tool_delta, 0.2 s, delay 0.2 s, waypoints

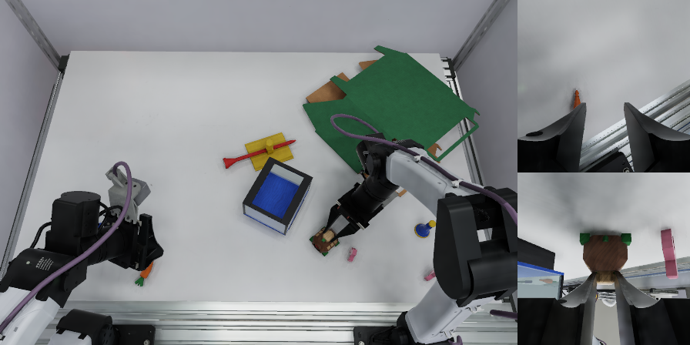R 170 811 227, -33 91 -26, 64 1 -77, 20. L -219 753 174, 46 77 44, 87 -29 -40, 36. Camera 860, 0 91 42, 100 0 0

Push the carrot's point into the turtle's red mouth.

R500499500500500501480 L458475499526486515499
